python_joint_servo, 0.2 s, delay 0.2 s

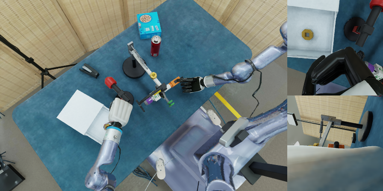R joints 44 -78 20 -114 7 36 -300, 378 -95 109, 88 45 17, 22 -6 -97, 30, tips -23 94 113, -43 117 139, -31 76 72, -48 78 65, -63 79 55. L joints -36 -50 -24 -88 -42 -43 165, 415 249 202, 7 -1 -100, 44 -90 4, 44, tips 12 91 120, 31 125 141, 29 79 84, 44 75 72, 59 76 62. Camera 242 261 920, 22 -19 -96, -65 -76 0
right.servo_j([0.760, -1.354, 0.354, -1.994, 0.119, 0.634, -5.237])
right.gripper.move(0.030)
right.move_thumb(-0.023, 0.094, 0.113)
right.move_index(-0.043, 0.117, 0.139)
right.move_middle(-0.031, 0.076, 0.072)
right.move_ring(-0.048, 0.078, 0.065)
right.move_little(-0.063, 0.079, 0.055)
left.servo_j([-0.626, -0.870, -0.410, -1.534, -0.733, -0.743, 2.883])
left.gripper.move(0.044)
left.move_thumb(0.012, 0.091, 0.120)
left.move_index(0.031, 0.125, 0.141)
left.move_middle(0.029, 0.079, 0.084)
left.move_ring(0.044, 0.075, 0.072)
left.move_little(0.059, 0.076, 0.062)

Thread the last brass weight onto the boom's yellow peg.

right.gripper.move(0.000)
right.move_thumb(-0.024, 0.094, 0.113)
right.move_index(-0.043, 0.116, 0.139)
left.servo_j([-0.605, -0.943, -0.278, -1.186, -0.638, -0.994, 2.659])
left.gripper.move(0.051)
left.move_middle(0.028, 0.079, 0.084)
